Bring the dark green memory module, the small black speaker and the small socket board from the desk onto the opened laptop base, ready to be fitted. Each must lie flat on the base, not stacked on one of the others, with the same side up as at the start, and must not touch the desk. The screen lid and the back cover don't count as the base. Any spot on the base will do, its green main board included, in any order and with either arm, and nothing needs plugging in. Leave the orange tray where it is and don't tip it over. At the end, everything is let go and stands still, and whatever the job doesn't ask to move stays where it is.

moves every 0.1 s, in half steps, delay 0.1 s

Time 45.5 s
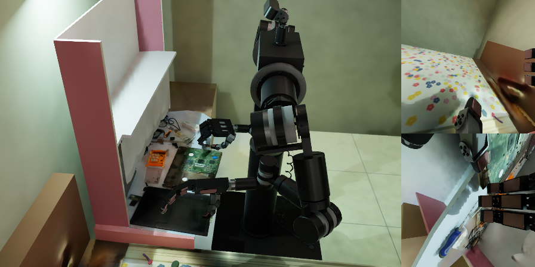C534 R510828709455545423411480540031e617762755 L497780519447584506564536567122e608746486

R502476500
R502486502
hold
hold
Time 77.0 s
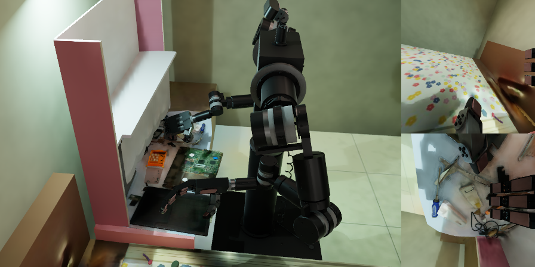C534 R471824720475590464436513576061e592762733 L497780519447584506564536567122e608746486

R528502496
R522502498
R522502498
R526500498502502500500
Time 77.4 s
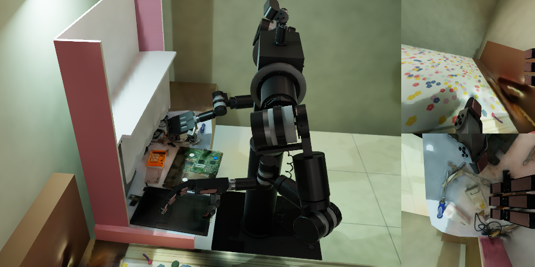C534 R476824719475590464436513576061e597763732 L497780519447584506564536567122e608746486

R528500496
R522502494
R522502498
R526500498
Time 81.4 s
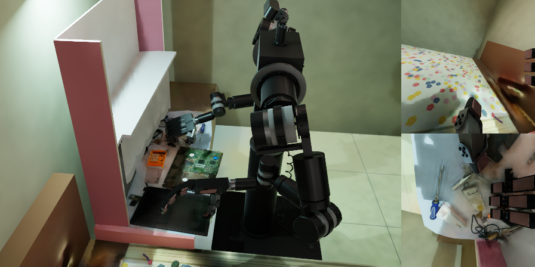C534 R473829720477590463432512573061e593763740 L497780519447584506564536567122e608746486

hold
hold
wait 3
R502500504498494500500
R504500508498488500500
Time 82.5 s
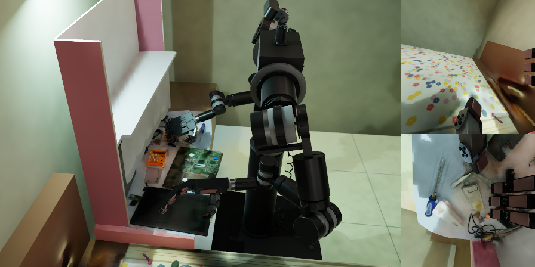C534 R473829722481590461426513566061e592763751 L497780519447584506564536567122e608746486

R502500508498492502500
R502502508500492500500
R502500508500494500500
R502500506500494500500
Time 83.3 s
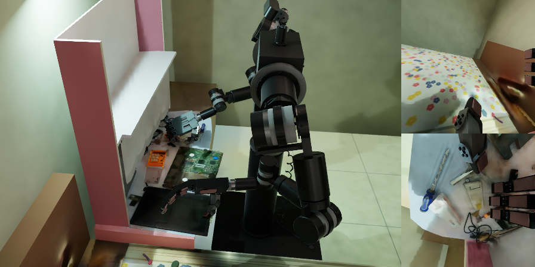C534 R475829724484589458419513558061e590761765 L497780519447584506564536567122e608746486

R502500506
R500500504
R502500502500496500500
R502500504500494500500
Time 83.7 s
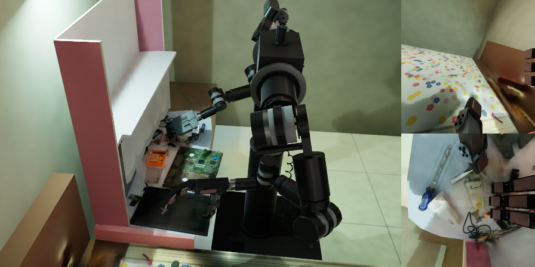C534 R475829725486589457418513555061e589760769 L497780519447584506564536567122e608746486

R502500506500494500500
R502500504500494500500
R502500506500494502500
hold
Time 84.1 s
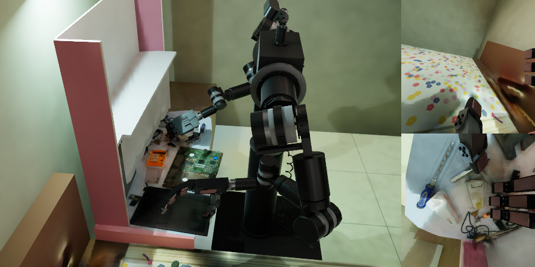C534 R476829726487589456415513551061e588758774 L497780519447584506564536567122e608746486

hold
hold
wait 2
R500480498
R498462498
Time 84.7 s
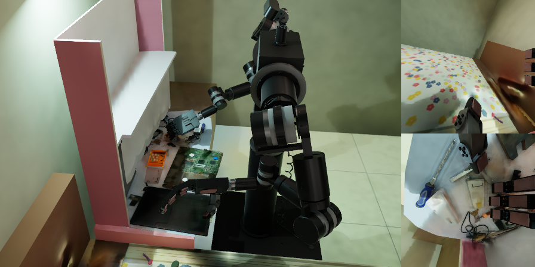C534 R476828726487589456415513551061e588757776 L497780519447584506564536567122e608746486

R494472496494490502506
R492488492490478504506
R490496498492480504507
R490498500494484504507
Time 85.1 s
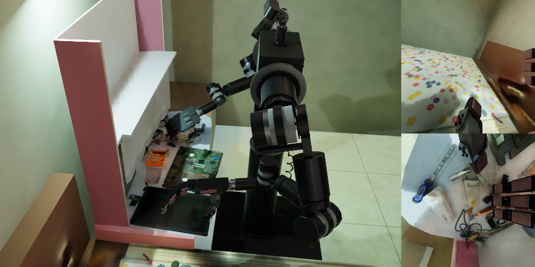C534 R475823724491586450410514541070e583752785 L497780519447584506564536567122e608746486

R492500498494486502500
R494502500496488502500
R494500498496488504506
R494500498494490502506
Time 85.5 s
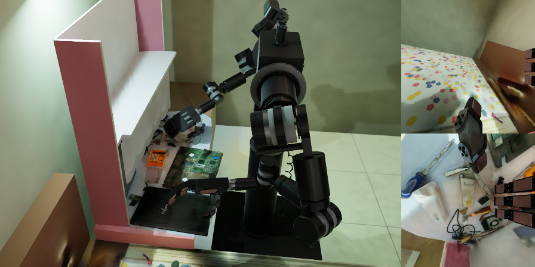C534 R474823723495583445406514530076e576746793 L497780519447584506564536567122e608746486

R494500500496492502500
R494500498498492502500
R496500498498492502500
R496500498498492502500
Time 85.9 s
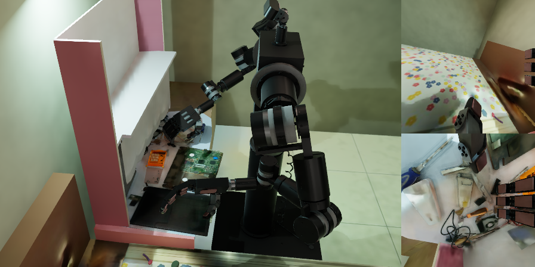C534 R473823722497581441404514523079e572742797 L497780519447584506564536567122e608746486

R496500500498494502500
R496500500500496502506
R498502498498496500506
R496502498498494502500
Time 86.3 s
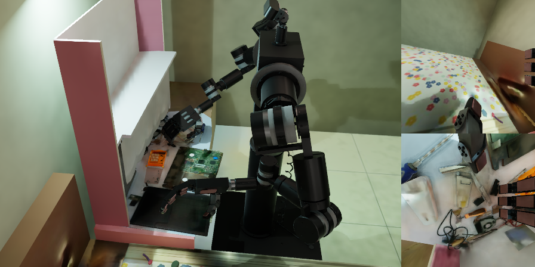C534 R472824722499580440403514519085e571742797 L497780519447584506564536567122e608746486

R496502500500494502500
R498504498498494500500
R496502498498494502500
R496504498498496502500
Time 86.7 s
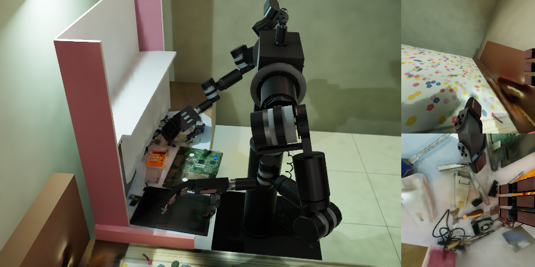C534 R472824721502579438402513514085e571742797 L497780519447584506564536567122e608746486

R498504498498496502500
hold
hold
hold
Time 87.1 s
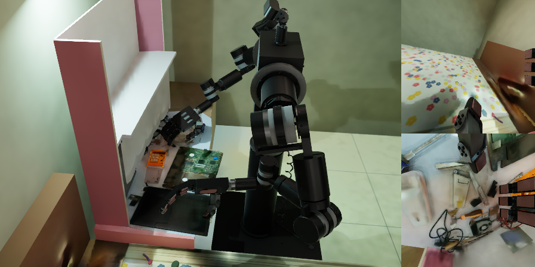C534 R471825721502578438402512512085e571742796 L497780519447584506564536567122e608746486

hold
R500504500
R500510500
R502512500
R502512500
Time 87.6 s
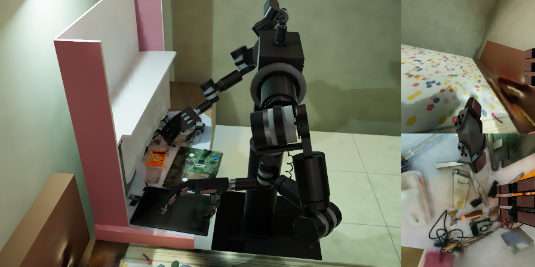C534 R471826721502578438402512512085e571743795 L497780519447584506564536567122e608746486

R504506504e518514490
R508502510e524512494
R508500510
R510500510
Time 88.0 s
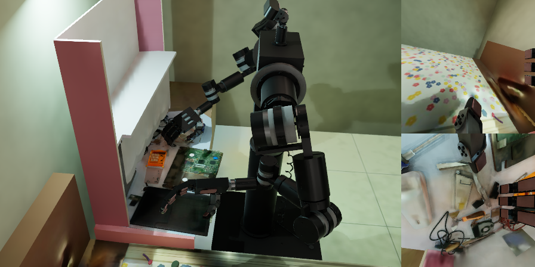C534 R472827722502578438402512512085e574745794 L497780519447584506564536567122e608746486

R510500512
R508500512
R508500512e522508496
R510500512e526510494
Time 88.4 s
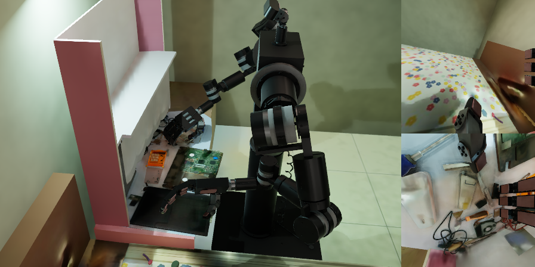C534 R474827724502578437402513512085e577745795 L497780519447584506564536567122e608746486

R506502506
hold
R496488496500502500500
R492474492500506500500
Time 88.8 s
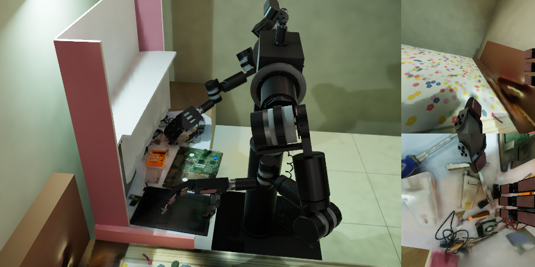C534 R475827725502578437402512513085e579746795 L497780519447584506564536567122e608746486

R486482490502516500493
R484496488502524500493
R490500486500520498500
R492500486500518498495
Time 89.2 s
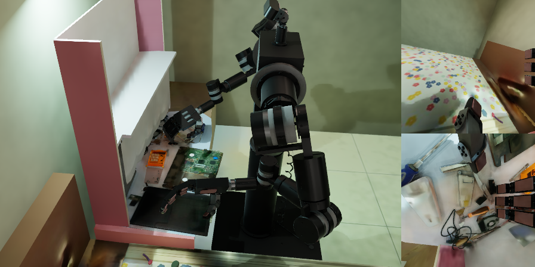C534 R472824724494579439404513526078e578746793 L497780519447584506564536567122e608746486

R490500488502518500495
R492500488502516500500
R492500488502514498500
R492500488500512498495
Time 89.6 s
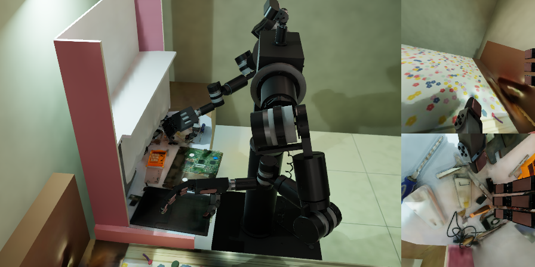C534 R470824722486580441409513539072e578750788 L497780519447584506564536567122e608746486

R492498490500512500495e512520468
R494500492502512500500e516522464
R496502492498510498500
R496500492500508500500
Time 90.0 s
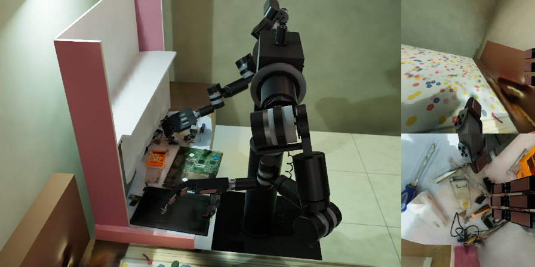C534 R468824720481580444413513547067e578753782 L497780519447584506564536567122e608746486

R496500494502510500500
R498502494500506500500
R496500496500504500495
R496500498500506498495
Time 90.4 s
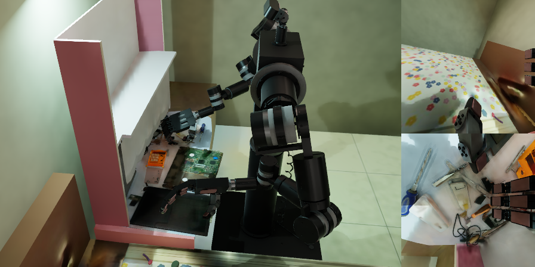C534 R467824719478581445416512552064e579755777 L497780519447584506564536567122e608746486

R496500496500506500500e510512476
R496500496500506500500e512512472
R500502494498506498500
R496500496500506500500
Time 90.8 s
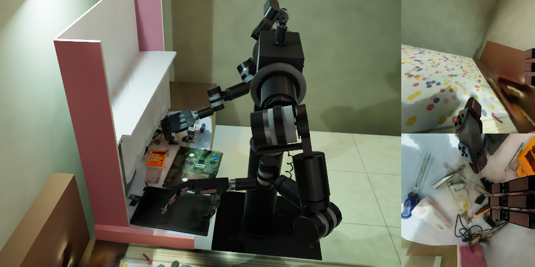C534 R467824718476581447418513556061e580757773 L497780519447584506564536567122e608746486

R496500496502506500500
R498500494500506500500
R498500496500506500500
R498502496500506500500
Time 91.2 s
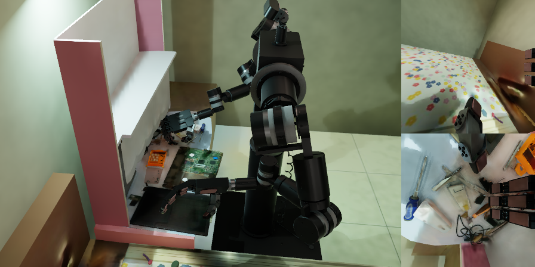C534 R466824718473581448421512560061e580758769 L497780519447584506564536567122e608746486

R496502496500506500500
R498500498
hold
hold
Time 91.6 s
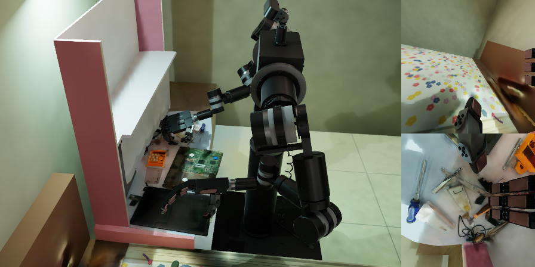C534 R465824717472581449423512563061e580759766 L497780519447584506564536567122e608746486

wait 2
R498506504
R496510508
R496510508
R498510508
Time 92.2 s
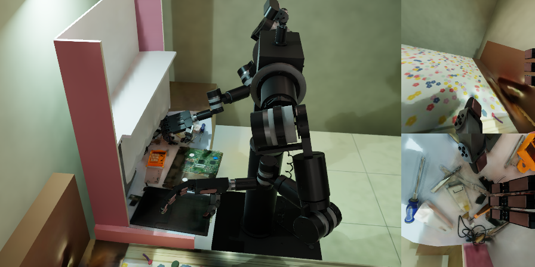C534 R465826718472581449423512563061e580759766 L497780519447584506564536567122e608746486

R502510504502502498500
R504510500
R504508498500502498500
R506510500500504496500
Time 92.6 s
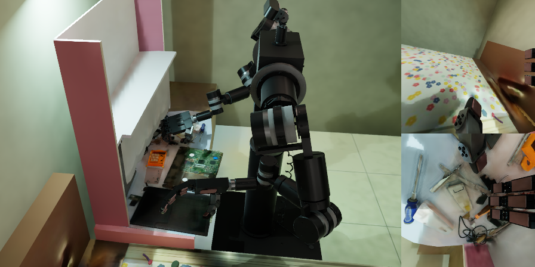C534 R465827719472582451424512564061e580759765 L497780519447584506564536567122e608746486

R514506496
R520500492500502498500
R520500494
R518500494500504500500
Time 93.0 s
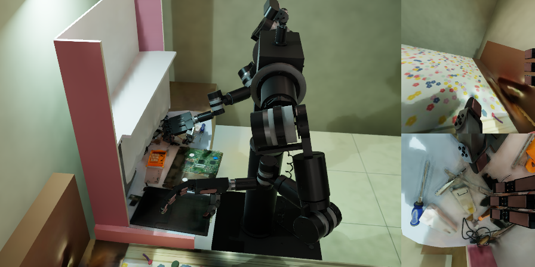C534 R468828718472583451426514565061e582760764 L497780519447584506564536567122e608746486

R518502494
R516502494500502498500
R514500496
R512500496
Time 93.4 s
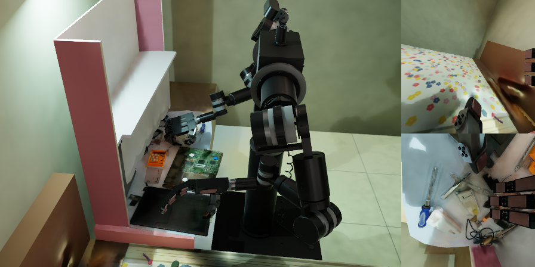C534 R471828717472583452427514567061e585761763 L497780519447584506564536567122e608746486

R512500496500502498500
R510500496
R508500496
R510500498
